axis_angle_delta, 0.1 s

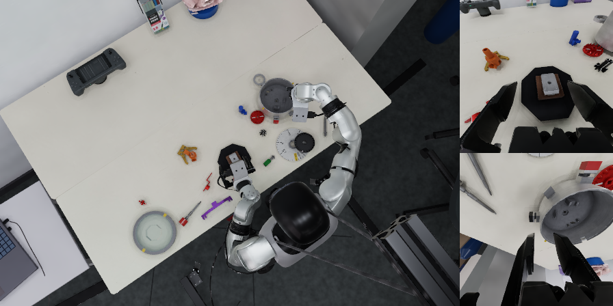R 339 -278 108, 20 -15 -97, 61 79 0, 27. L 279 28 45, 85 -16 -50, -20 -98 -2, 80. Camera 76 163 1440, 17 -10 -98, -56 -83 -1

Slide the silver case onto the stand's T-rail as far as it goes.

right position: 0.2 0.2 0.1; rotation: 0.09 -0.12 0.99 0.3; gripper: 2.7
left position: -0.3 1.3 1.1; rotation: -0.29 -0.20 -0.94 11.9; gripper: 8.2
